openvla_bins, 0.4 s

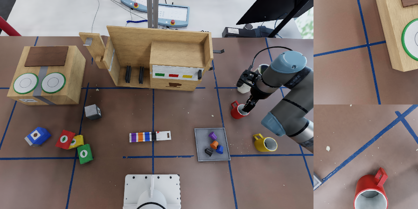R 453 -3 730, 12 44 89, 62 -74 28, 88. L -839 -56 596, -3 27 96, 98 17 -1, 88. Camera 811, 2 -34 -94

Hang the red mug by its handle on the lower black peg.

133 145 162 128 128 128 255 128 128 128 128 128 128 255
